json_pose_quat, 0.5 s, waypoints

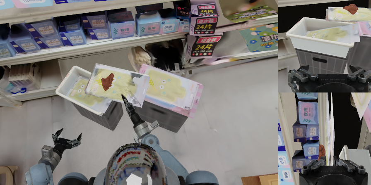R 470 78 590, 87 49 -1, -1 0 -100, 18. L 293 339 562, 78 -21 -60, -24 -97 2, 104. Camera 26 -8 1676, 40 0 -92, -1 -100 0
{"right": {"position": [0.470, 0.078, 0.590], "rotation": [0.608, -0.612, 0.360, -0.355], "gripper": 0.018}, "left": {"position": [0.293, 0.339, 0.562], "rotation": [0.063, 0.887, -0.105, 0.445], "gripper": 0.104}}

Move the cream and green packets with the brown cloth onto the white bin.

{"right": {"position": [0.469, 0.120, 0.592], "rotation": [0.617, -0.614, 0.349, -0.347], "gripper": 0.000}}
